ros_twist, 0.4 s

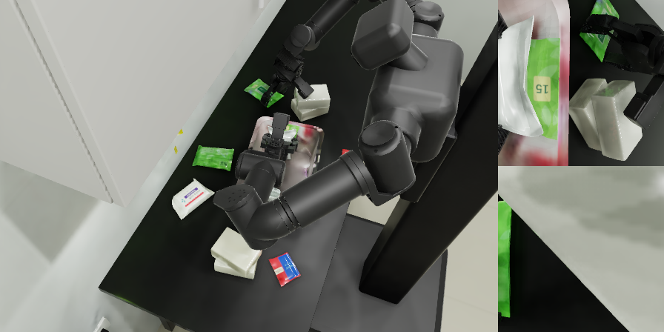R 434 -345 -5, 26 -11 -96, 37 93 0, 98. L 306 -97 86, 13 -83 -55, -99 -15 0, 70. Camera 59 803 1167, 23 -55 -80, -92 -39 1

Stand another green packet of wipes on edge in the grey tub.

right_twist: {linear: {x: -0.001, y: 0.001, z: 0.010}, angular: {x: 0.01, y: -0.01, z: 0.00}}
right_gripper: {position: 0.081}
left_twist: {linear: {x: 0.000, y: 0.000, z: 0.000}, angular: {x: 0.00, y: 0.00, z: 0.00}}
left_gripper: {position: 0.047}
